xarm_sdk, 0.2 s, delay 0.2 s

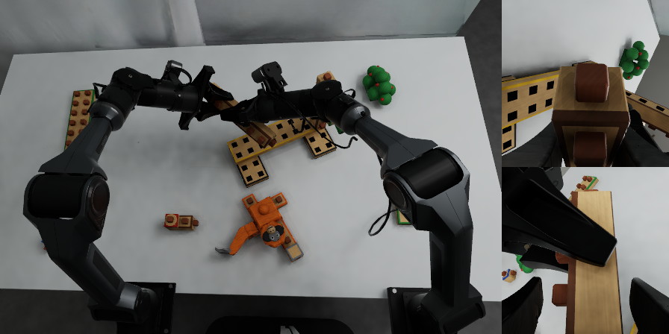R 413 98 171, 15 90 -40, 64 -40 -66, 64. L 435 124 172, 26 -75 -61, 39 -50 78, 31. Camera -2 -2 869, 37 8 -93, 2 -100 -8
right.set_servo_cartesian([413.0, 97.9, 170.6, -121.1, -39.6, 11.4])
right.set_gripper_position(548)
left.set_servo_cartesian([435.4, 124.4, 172.5, 128.1, 9.4, 26.4])
left.set_gripper_position(266)

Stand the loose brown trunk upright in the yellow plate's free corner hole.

right.set_servo_cartesian([412.1, 100.9, 169.9, -121.7, -40.4, 11.8])
right.set_gripper_position(555)
left.set_servo_cartesian([435.3, 124.5, 172.4, 128.1, 9.4, 26.5])
left.set_gripper_position(0)
